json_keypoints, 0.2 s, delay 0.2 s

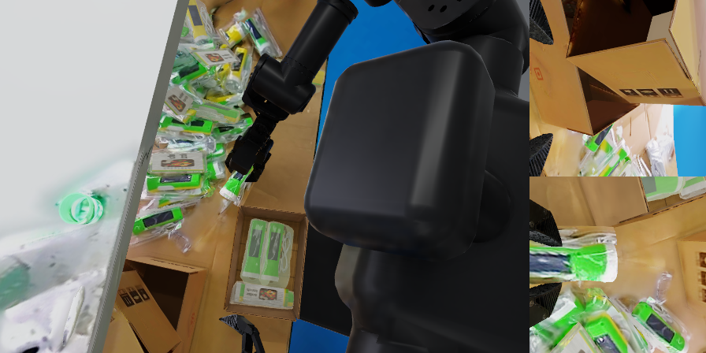R 298 -91 114, 20 42 -88, 97 -19 13, 42. L 224 301 260, 80 -13 -58, -14 -99 2, 95. Camera 156 101 1065, 7 -22 -97, -94 -33 0
{"right": {"points": [274.1, -141.7, 220.1, 268.1, -85.1, 110.0, 328.4, -97.0, 118.1]}, "left": {"points": [128.0, 316.8, 329.4, 216.1, 244.5, 260.9, 232.5, 357.9, 258.2]}}

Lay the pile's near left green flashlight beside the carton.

{"right": {"points": [226.0, -167.0, 204.8, 230.1, -112.5, 95.4, 275.0, -120.9, 102.8]}, "left": {"points": [128.0, 316.8, 329.4, 216.1, 244.4, 260.9, 232.6, 357.8, 258.3]}}
